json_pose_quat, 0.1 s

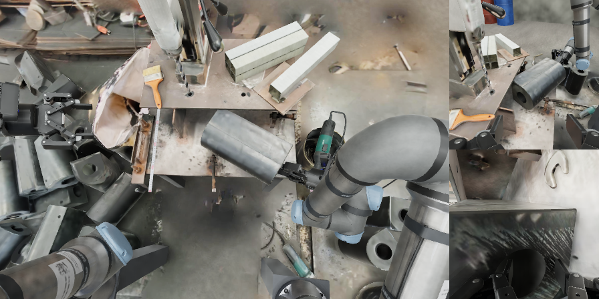R 420 -248 58, 31 86 -40, -15 -37 -92, 57. L 429 282 366, 27 -82 -50, -95 -31 -1, 82. Camera 213 -112 893, 30 8 -95, 10 -99 -5
{"right": {"position": [0.420, -0.248, 0.058], "rotation": [0.539, -0.824, 0.150, -0.087], "gripper": 0.057}, "left": {"position": [0.429, 0.282, 0.366], "rotation": [0.290, 0.702, -0.509, 0.405], "gripper": 0.082}}

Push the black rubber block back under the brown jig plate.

{"right": {"position": [0.418, -0.236, 0.069], "rotation": [0.543, -0.820, 0.154, -0.099]}, "left": {"rotation": [0.291, 0.702, -0.509, 0.404]}}
